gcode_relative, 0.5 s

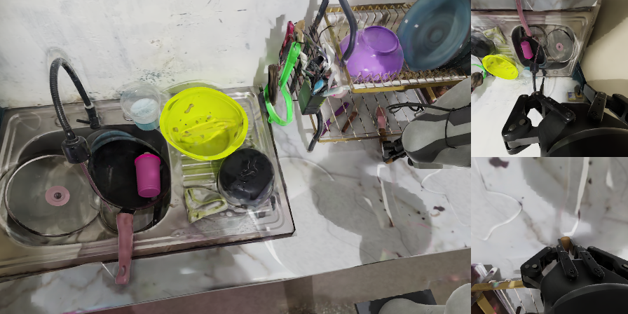R 432 -515 29, 5 2 -100, 13 99 3, 21. L 350 434 400, 49 -3 -87, 1 100 -3, 87. Camera 127 58 794, 43 -14 -89, -17 -98 7

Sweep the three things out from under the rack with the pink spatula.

T1 G91 G1 X-66.1 Y-6.3 Z3.1 A-0.7 B2.4 C-4.1 S0.0
